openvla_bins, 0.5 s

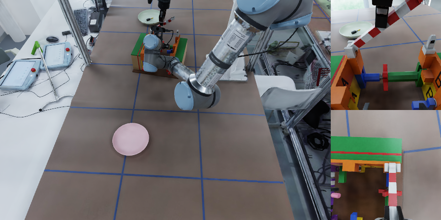R -25 -583 1366, -13 55 83, 20 -80 56, 14. L -34 -427 1359, 14 -23 96, 98 18 -10, 76. Camera 1026, 0 -58 -82

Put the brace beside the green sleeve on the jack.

134 134 134 133 106 144 0 128 128 128 128 128 128 220
